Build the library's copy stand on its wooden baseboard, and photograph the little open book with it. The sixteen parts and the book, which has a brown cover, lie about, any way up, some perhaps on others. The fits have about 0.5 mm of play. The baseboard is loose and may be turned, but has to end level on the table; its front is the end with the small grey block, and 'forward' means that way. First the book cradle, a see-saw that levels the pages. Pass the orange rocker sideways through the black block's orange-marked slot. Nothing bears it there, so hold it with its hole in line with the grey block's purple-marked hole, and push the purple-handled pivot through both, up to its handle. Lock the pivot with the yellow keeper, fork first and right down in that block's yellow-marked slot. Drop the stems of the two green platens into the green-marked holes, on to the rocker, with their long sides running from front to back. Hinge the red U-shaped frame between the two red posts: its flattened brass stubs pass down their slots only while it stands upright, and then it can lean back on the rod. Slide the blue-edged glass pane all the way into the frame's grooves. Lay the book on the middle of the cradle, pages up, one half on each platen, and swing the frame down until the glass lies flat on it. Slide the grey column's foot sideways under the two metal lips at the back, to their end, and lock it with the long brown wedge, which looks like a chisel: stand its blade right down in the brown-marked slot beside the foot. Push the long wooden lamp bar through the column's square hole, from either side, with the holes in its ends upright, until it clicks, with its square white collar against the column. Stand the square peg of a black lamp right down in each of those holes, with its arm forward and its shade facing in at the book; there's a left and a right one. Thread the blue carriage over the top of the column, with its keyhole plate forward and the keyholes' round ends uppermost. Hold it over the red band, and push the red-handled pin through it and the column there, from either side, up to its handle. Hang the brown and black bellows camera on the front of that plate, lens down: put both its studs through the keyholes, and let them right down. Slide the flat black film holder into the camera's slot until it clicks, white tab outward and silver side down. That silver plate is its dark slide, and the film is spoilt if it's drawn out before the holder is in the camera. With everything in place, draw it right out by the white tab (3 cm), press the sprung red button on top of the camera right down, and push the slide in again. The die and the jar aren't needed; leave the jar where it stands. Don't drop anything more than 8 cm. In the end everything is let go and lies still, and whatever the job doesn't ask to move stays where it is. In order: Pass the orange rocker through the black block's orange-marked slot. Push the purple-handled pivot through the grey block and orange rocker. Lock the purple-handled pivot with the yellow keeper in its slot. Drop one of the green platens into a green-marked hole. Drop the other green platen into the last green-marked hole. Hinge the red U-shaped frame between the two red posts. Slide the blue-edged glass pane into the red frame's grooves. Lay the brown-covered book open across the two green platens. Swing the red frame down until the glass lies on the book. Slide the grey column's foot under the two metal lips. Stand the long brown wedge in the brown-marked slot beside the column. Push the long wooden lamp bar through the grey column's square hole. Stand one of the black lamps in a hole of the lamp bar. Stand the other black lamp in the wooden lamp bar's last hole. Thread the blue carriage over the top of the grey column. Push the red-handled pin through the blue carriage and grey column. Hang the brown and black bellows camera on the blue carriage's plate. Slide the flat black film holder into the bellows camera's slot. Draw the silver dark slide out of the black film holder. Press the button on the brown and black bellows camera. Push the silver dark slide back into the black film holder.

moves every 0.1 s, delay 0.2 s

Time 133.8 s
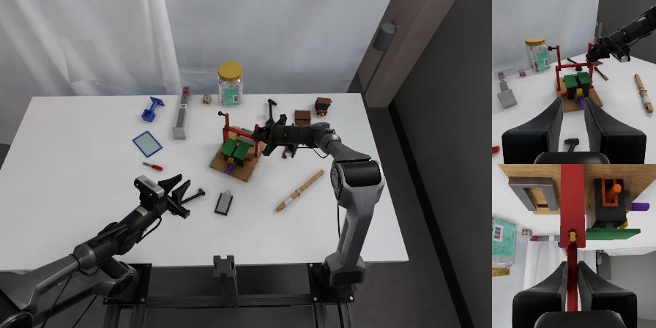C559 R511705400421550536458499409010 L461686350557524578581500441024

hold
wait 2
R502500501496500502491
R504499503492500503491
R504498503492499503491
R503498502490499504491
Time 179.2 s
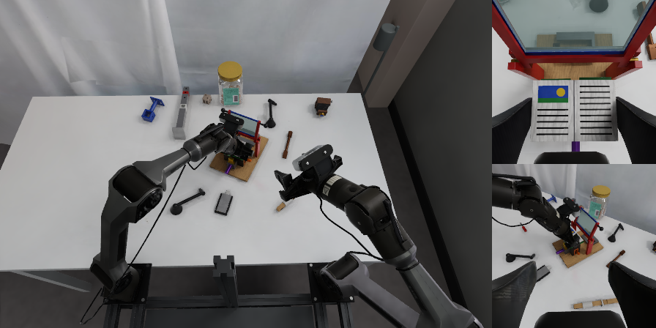C559 R529653344453555569583501556077 L495713395521587544590500457088

L503504502
L503503501
L502503501
L502503501
L502503501
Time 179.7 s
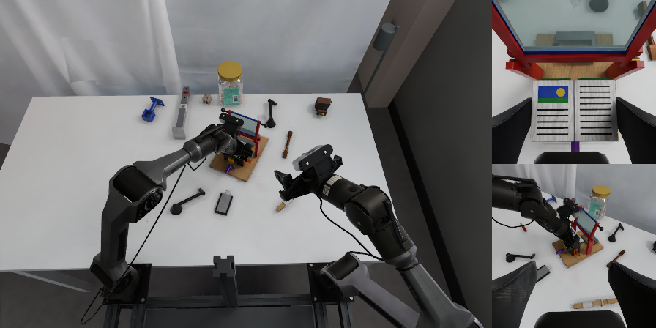C559 R529653344453555569583501556077 L495714395522587544590499457088

L502503501
L502503501
L501503501
L500500500
hold
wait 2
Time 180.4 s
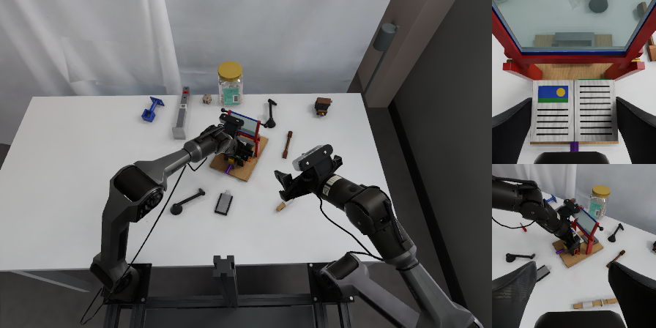C559 R529653344453555569583501556077 L496714395523587545590499457088

R498502511500500496460 L500500500500500500514
R496505522501500491460 L500500500500500500513
R495507533502499487469 L500500500500500500510
R493509541503499484488
R494508539503499485500
R494509540502499485500 L499493498
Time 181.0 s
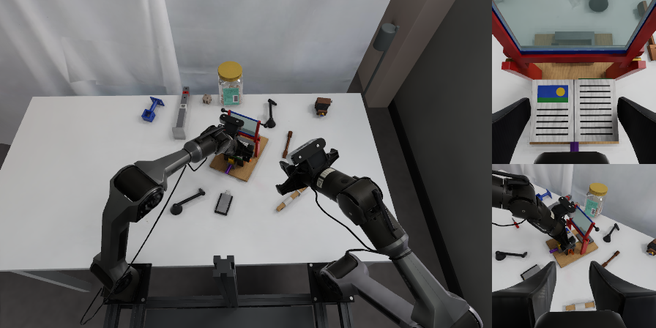C559 R528656350458558569583493556033 L496715395522587544590499457099

R494512541502498484500 L499487495
R494512539502497485500 L498484493501501500500
R494515539502497484500 L495478490
R494516539502496484500 L493475487
R494516538502497485500 L493474486
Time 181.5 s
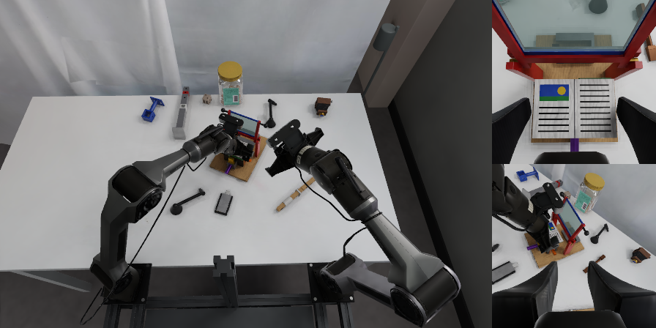C559 R525662365470566569577475558032 L495713395523586545590498457099

R495519537501496485500 L486471489500499500500
R495521538501496485500 L479468491500498500500
R495522536501495486500 L475468493500497501500
R496524535500495486500 L468469499501495501500
R496525535500495486500 L463472503502494501500
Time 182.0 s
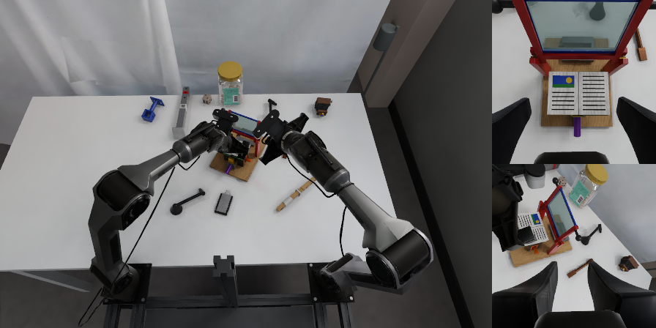C559 R523671379480571568567459562032 L491702391523586546591498459099

R496526535500495485500 L460473505502494501500
R498517525500497490500 L471481503501496501500
R499515521500497492500 L472487507502495501500
R499514520501497493500 L467492513503494501500
R499518522501497493500 L463492518503493500500
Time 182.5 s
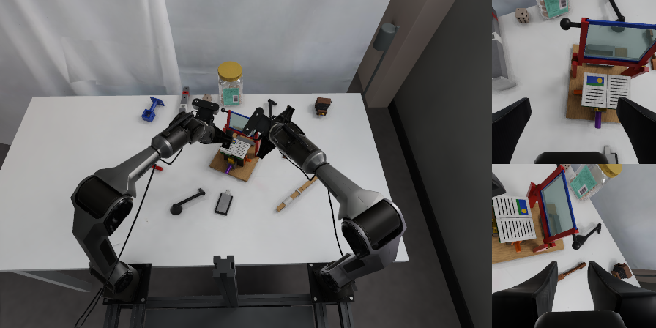C559 R521682391488574566554449567032 L478693394519584550594498467099

R500514517500498495500 L471491516504495500500
R500509514500499497500 L474494519504495500500
R501506512 L474498523505494500500
R500506512 L471501528505493500500
R501505510 L477503522504495501500
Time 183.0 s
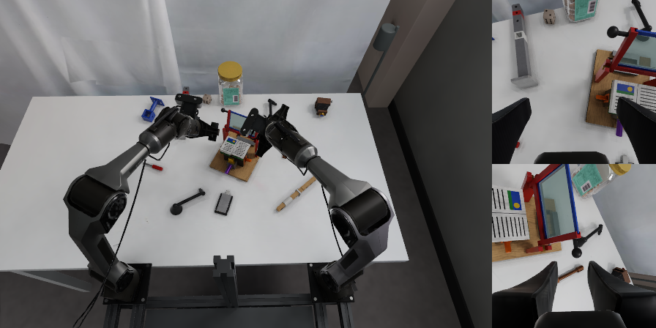C559 R520688396491575565548446569032 L466693400515583554597498476099

R501502507 L478507524503495501500
R502500505 L478509528504495500500
R502499505 L476511533504494500500
R502499505 L482506525504495500500
R502499505 L484507526504496500500
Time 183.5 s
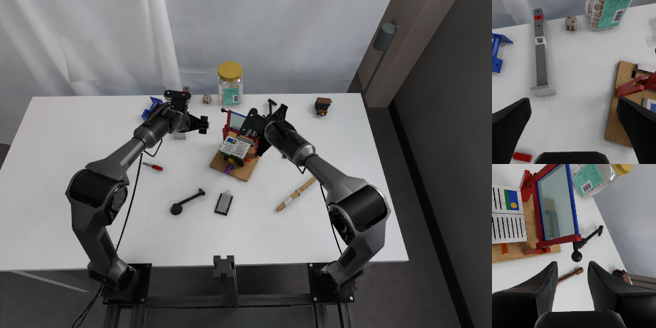C559 R520690397491575565548445569032 L456697409510581557599499484099

R501500503 L483510529504495500500
R501501502 L481514534505495500500
L485509525504496500500
L487511525504497500500
L489515528504497500500
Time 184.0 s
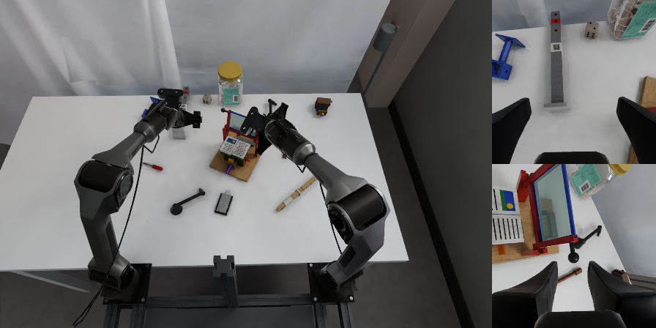C559 R520690399491575566548445568032 L448705419506580560600499491099

L489518531504497500500
L492513524503498500500
L492511520503498500500
L494508518503498500500
L495507518503499500500
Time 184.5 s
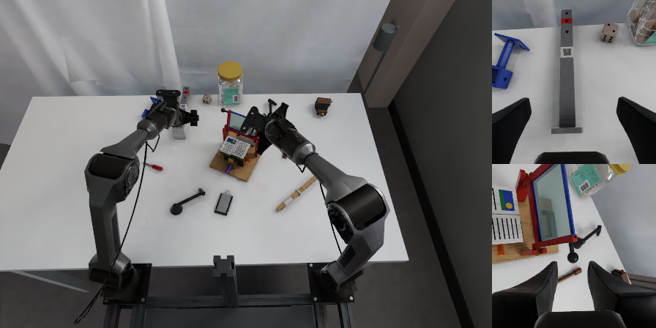C559 R520690399492575566548445568032 L444714428503579561600499495099

L495506516503499500500
L496503513503499500500
L497501512503499500500
L498497510
L498497509
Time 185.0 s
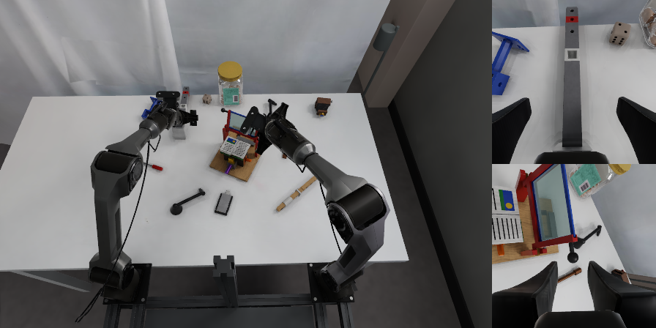C559 R520690399492575566548445568032 L442720433502579562600499497099

L498498509
L499499510
L499500510
L499497508
L499495506
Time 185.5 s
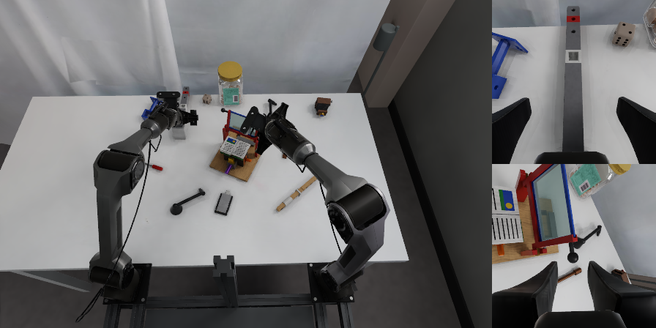C559 R520690399492575566548445568032 L442722435502578562600499498099

L499493505
L499493505
L499493505
L499493505
L499494504
L499496503
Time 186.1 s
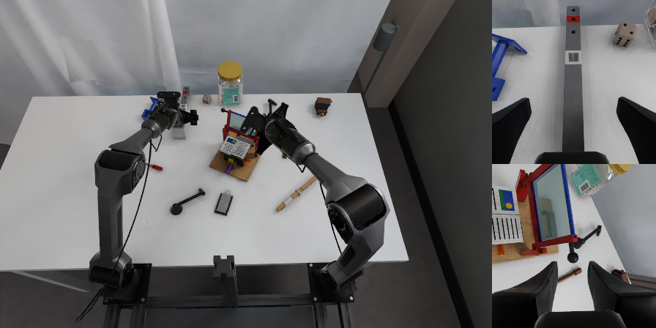C559 R520690399492575566548445568032 L442723436502578563600499498099

L500498501
hold
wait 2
R499505505
R499508509
R499510511
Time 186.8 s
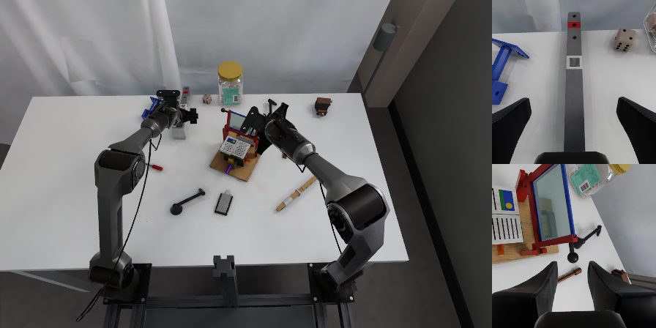C559 R520690399492575566548445568032 L442721436502577564600499498099

R499506508
R499504507
R499503507
R498504507
R498505507
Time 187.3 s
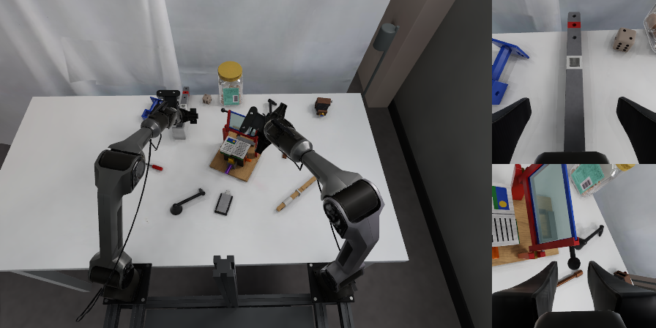C559 R520693402492575565548446569032 L442721436502577564600499498099

R498505507
R499504507
R499501505
R499500503
R499499501
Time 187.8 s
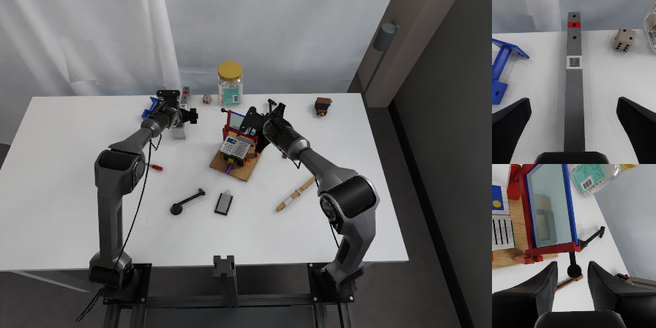C559 R520696404492575565547445569032 L442721436502577564600499498099

R500498501
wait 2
R499499501501500501480
R499499500501500501480
R500499500500500500491
hold
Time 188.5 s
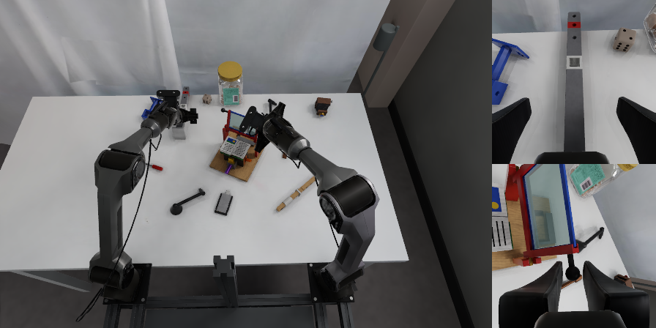C559 R520696405492575566547445569018 L442721436502577564600499498099

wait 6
R496499489
R492497478
R490498472
R488501469
R488506470
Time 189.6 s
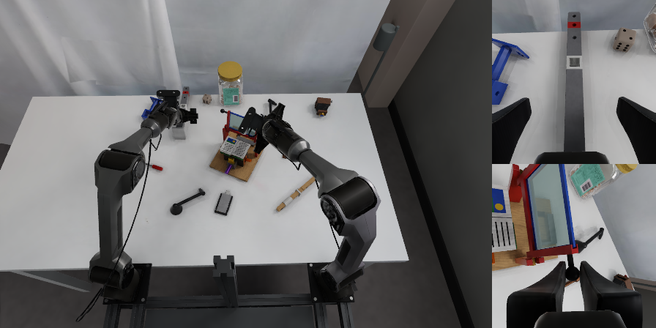C559 R518695402492574566547444568015 L442721436502577564600499498099

R488509471
R488513472
R488516472499500501500
R489522474
R489527476498500500500
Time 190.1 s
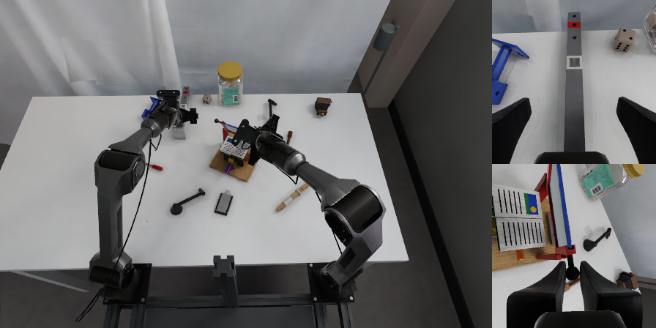C559 R514696392492574567547444568015 L442721436502577564600499498099

R491530479
R493531482
R495528486
R496527489497500499500
R497526491497500499500
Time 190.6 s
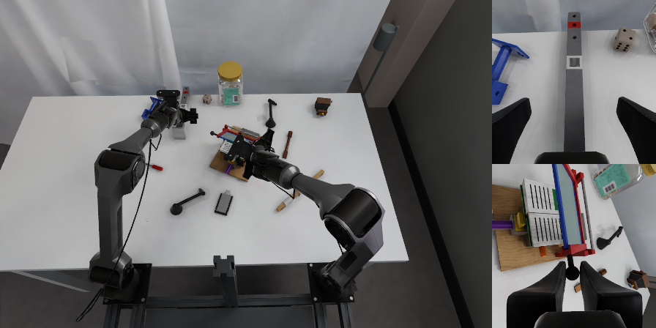C559 R510703385492573568548443567015 L442721436502577564600499498099

R498525492497499499500
R498523493
R498520493
R498519494
R499518495
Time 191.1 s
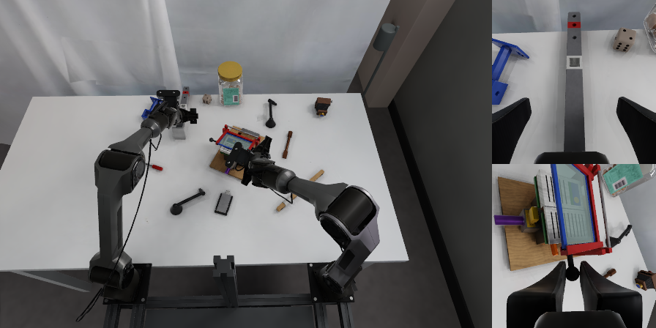C559 R509709383492574567547444568015 L442721436502577564600499498099

R499517495
R500515496498500500500
R500514498
R500512498
R501510498
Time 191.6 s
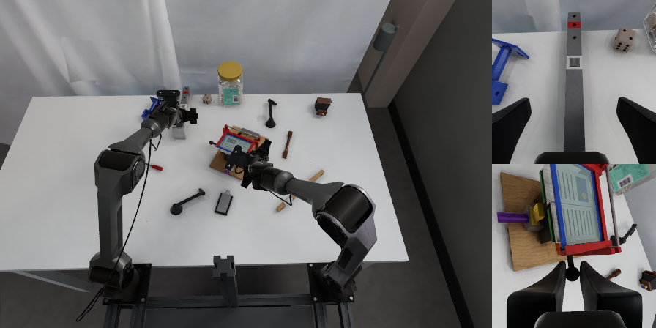C559 R509712383491574567547444568015 L442721436502577564600499498099

R501508498
R501508498
R501507498
R501507498
R501506498
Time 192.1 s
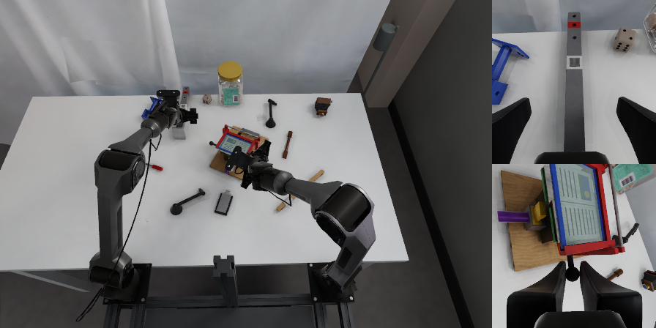C559 R509713383492574566547444568015 L442721436502577564600499498099

R501505498
R500504498
R500503498
R500503498
R501502498
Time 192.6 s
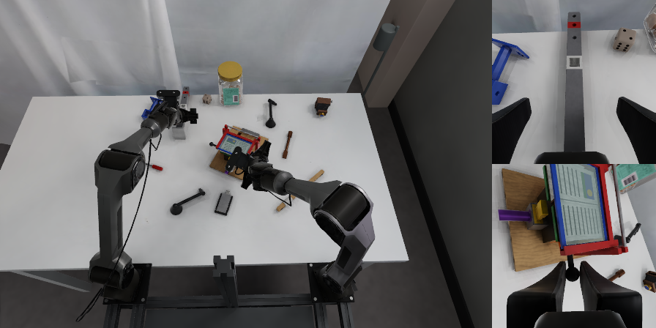C559 R509714383491575566547445569015 L442721436502577564600499498099

R500502498
R500501498
hold
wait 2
R501501499500501500517 L500500500500500500460
R501501499500501500517 L500500500500500500460
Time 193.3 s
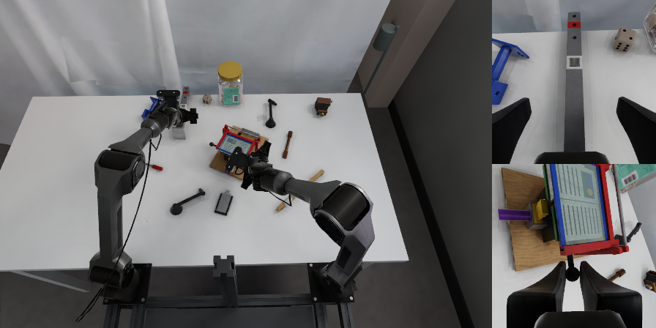C559 R509714382491575566547445569015 L442721436502577564600499498099

R500499501500501500509 L500500500500500500462
R498495503 L500500500500500500482
R498494503 L500500500500500500494
R497494503
R497495503
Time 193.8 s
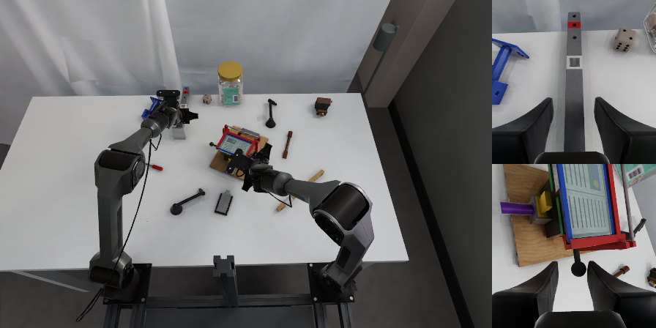C559 R510716381492576565548446569031 L442721436502577564600499498047

R498496502
R500498501 L500506505
R500499501 L500513509
R500494498501499500500 L501518513
R500489494 L501521515
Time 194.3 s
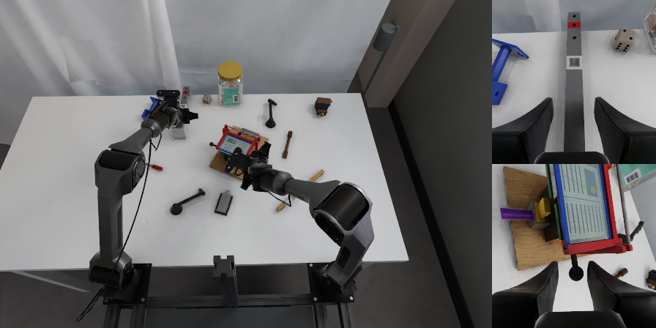C559 R509715382492575565548446569031 L442722437502577564600499498047

R501485490 L500518514
R502485487 L500514512
R504487487 L500510510
R505493490 L500506507
R506495492 L500503505
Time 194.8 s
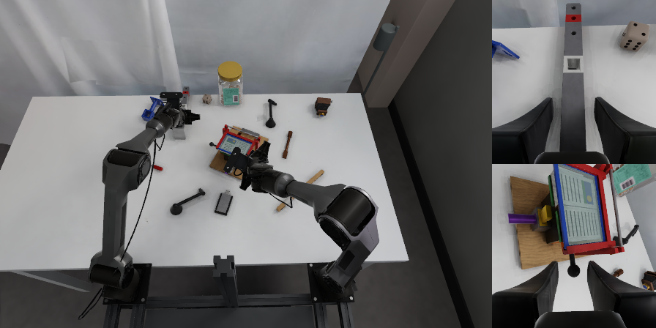C559 R508710380490574566547445569031 L442729441502577563600499498047

R506496492 L499502503
R505495491 L499501502
R505494491 L500501502
R505494491
R505496492
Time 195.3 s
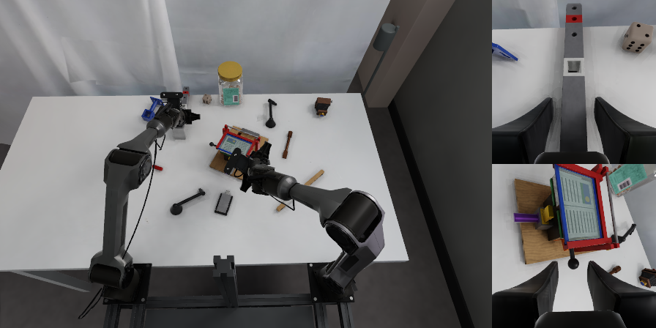C559 R508707377490574566547445569031 L442730443502577564600499498047

R505498494
R505500496
R504501496
R504501497
R504500497
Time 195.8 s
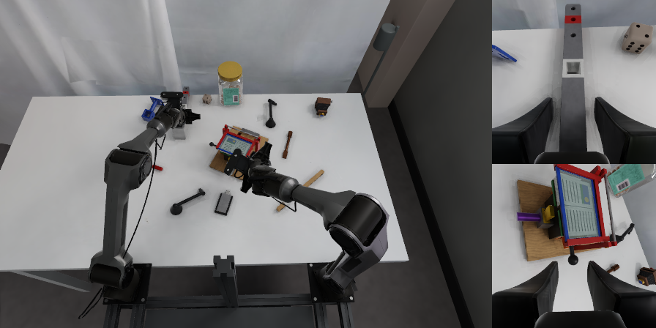C559 R509706376490574566547445569031 L442730443502577564600499498047

R503500498
R502500499
hold
L499500499500500500460
L499500499500500500460
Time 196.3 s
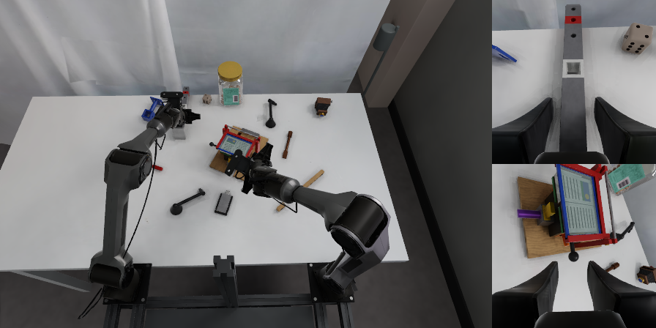C559 R509706375491575566547445569031 L442730443502577564600499498047

L500501499500500500470
L500501499500500500477
L500500499500500500477
L500500499500500500477
hold
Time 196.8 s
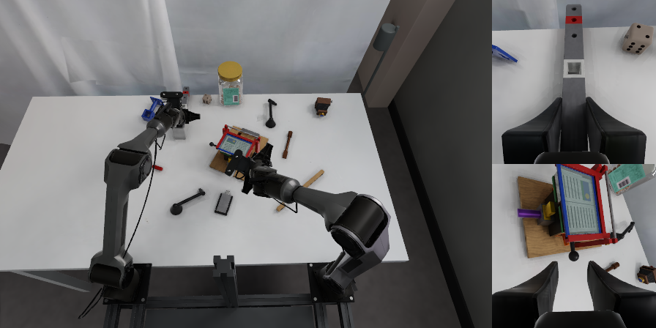C559 R509706375491575566547445569031 L442730443502577564600499498024

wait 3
R504490500501501504528 L500491501
R508480500502503508528 L500481502501500500490
R514465499503506515515 L500470501
R518455498504507519500 L501459501
R519450495506507522500 L507449491505503503490
R519449493507506523500 L513442482510506507490
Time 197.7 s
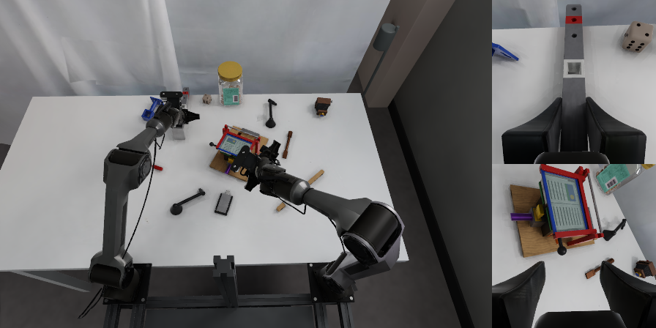C559 R514698374488572568556448565059 L441729442501578562600500498024

R519450491508506523500 L521442472513510510490
R519450490508505523500 L530445467515514512490
R519450489509505522500 L535446468516516512490
R520450487510505522500 L536446470516517513490
R519452487510505522500 L535444474516517513490
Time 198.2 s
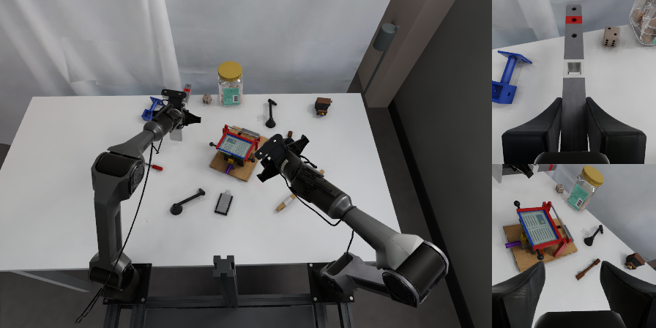C559 R523676371475559577576463553059 L446714430498574567598513488024

R519453488510506522500 L534444476516516513490
R517454490509506522500 L534444478517516512490
R516455492507507523500 L533445479517516512490
R512457496505507523500 L533445481517516512490
R510457500503507524500 L533445482517515513490
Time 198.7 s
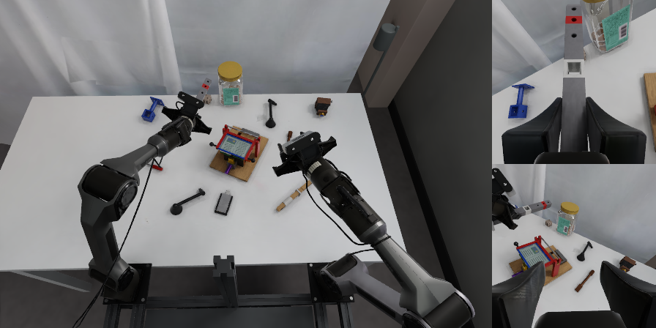C559 R533657365469540586590483540059 L459696418503561579588536469024

R506461505501507523500 L531447485516514512490
R503466507499506521500 L529449487515512511490
R501474507498505516500 L521457491512509509490
R499479511495505516500 L520457491513508510490
R497482515493505517500 L522453492514508511490
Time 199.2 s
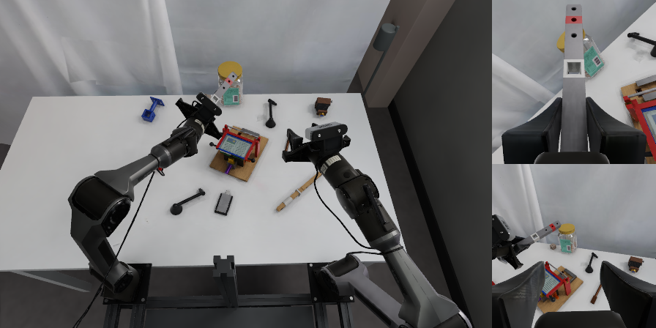C559 R537643365467530590595510531059 L474681411514548587573555458024

R496486515494504515500 L520453493513507509490
R494488518493504515500 L523450495514508509490
R492489520491504515500 L526449496514509509490
R493491520492503513500 L524453497513507508490
R491493520491503513500 L527453499513507508490
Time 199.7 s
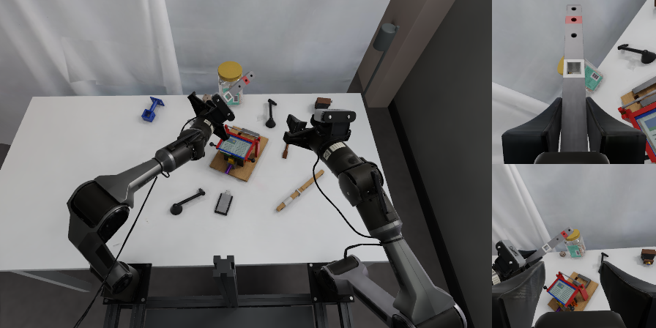C559 R536637369466531589592532524059 L484671407520540589557569456024

R490496523490502513500 L529455502513507508490
R490495523490503513500 L530458504512507508490
R486498527488503515500 L519470503508504505490
R483500532486503516500 L509480501505501502490
R480503535484503518500 L502485501503499499490
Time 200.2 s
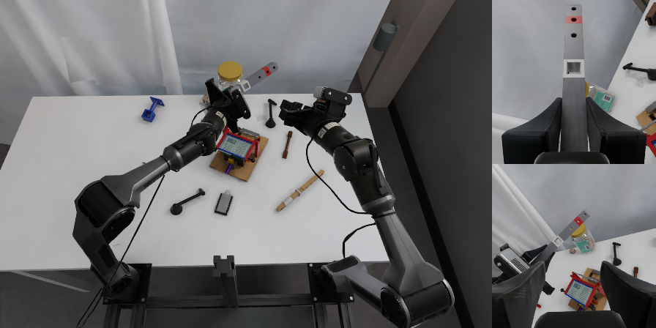C559 R532636377464538585585550514059 L496658407528530591542582460024

R479506536483502518500 L500486502503499498490
R478508536483502518500 L500486502503499498490
R478509536483502518500 L500486501503499498490
R478510536483502518500 L499487501502499498490
R478511535483502518500 L499491501
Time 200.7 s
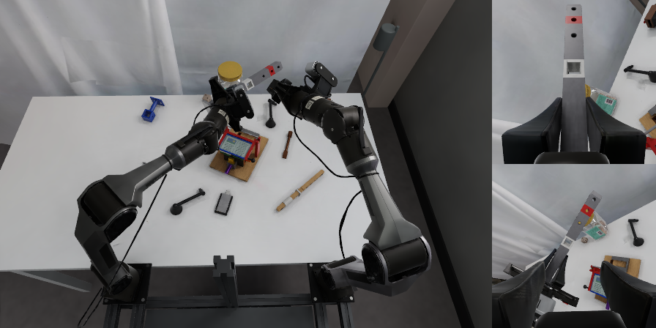C559 R524639389456547576571570497059 L498656407529529591540583461024

R478513534483501517500 L500494500
R478514533482501517500 L500497499
R478516532482501517500 L500499499
R480516530484501516500
R485512522488501512500
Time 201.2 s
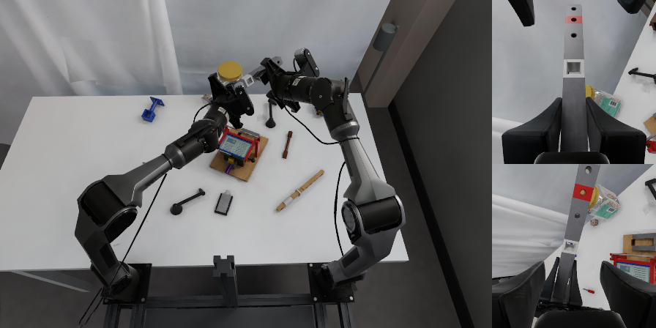C559 R514646402445554564553582476059 L498654407529527592541583463024

R487509518493500508500
R488507515496500506500
R490505513498500504500
R491506512
R492506511
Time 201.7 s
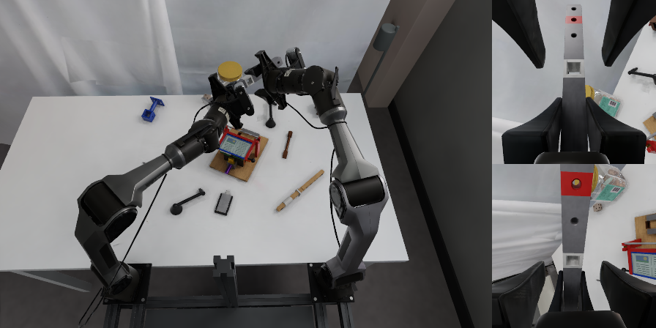C559 R508651409438555556542583464059 L498654407529527592541583462024

R492505510501501501500
R494502509
R494501510
R495502512
R494502513
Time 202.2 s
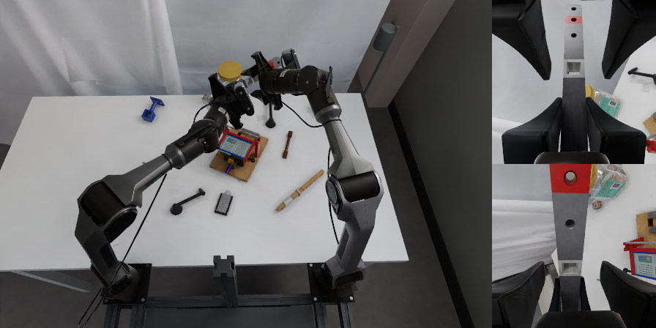C559 R506654411438556555541583462059 L498654407529527592541583462024

R494502512
R496501510
R498500509
R500499508
R500498508
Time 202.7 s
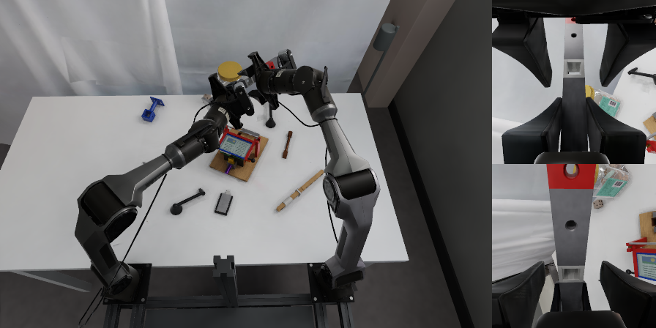C559 R504656413437556555541583462059 L498654407529527592541583462024

R500498508
R500499508
R500499506
R500500504
hold
hold
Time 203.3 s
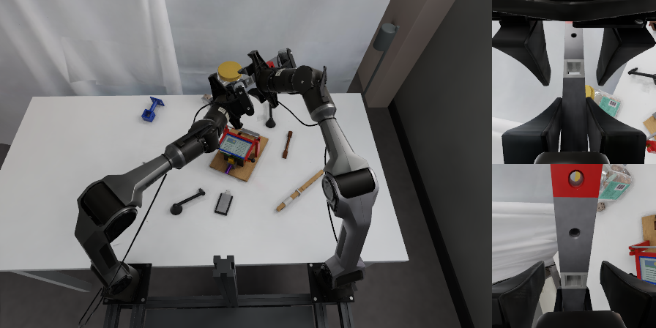C559 R504655414438554556540584463059 L498654407529527592541583462024

hold
hold
R500500500500500500460
R500500500500500500460
R500500500500500500460
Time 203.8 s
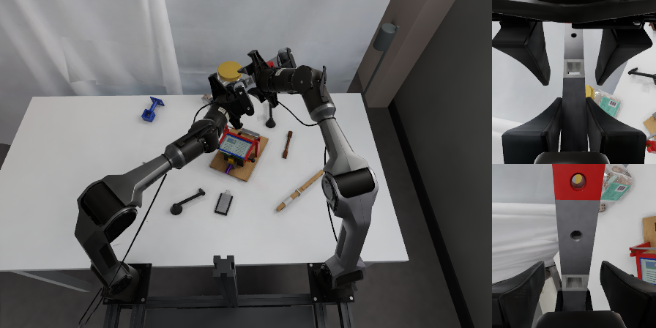C559 R504655415438554557540584463052 L498654407529527592541583462024

R500500500500500500474
R501499500500500500476
R500499500500500500476
R500499500500500500476
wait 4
L500501500500500501517
L500501500500500501517
L500501500500500501513
